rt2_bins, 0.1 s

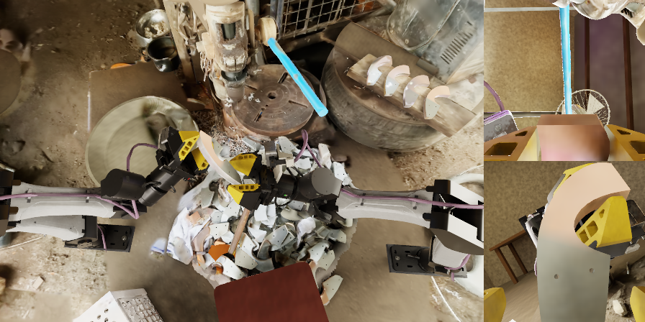R 122 58 458, 4 95 30, 89 10 -45, 77. L 176 127 512, 57 -70 42, 3 54 84, 39. Camera -81 0 1021, 39 7 -92, 7 -100 -4

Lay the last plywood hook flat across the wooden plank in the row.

0 128 128 128 128 128 128 43 128 128 128 128 128 128 255
